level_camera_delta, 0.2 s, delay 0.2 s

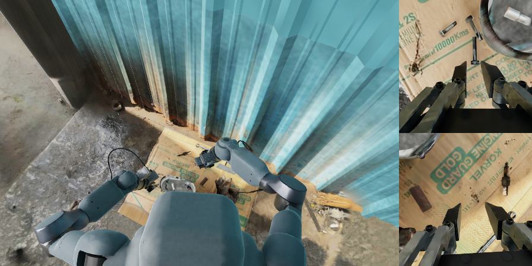R 24 1377 535, -36 92 14, -40 -29 87, 35. L -218 1439 433, 30 92 23, 62 -1 -78, 20. Camera 1479, 1 89 46, 100 -1 0

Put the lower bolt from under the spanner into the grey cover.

R530525435486459489501 L503510500500501501480
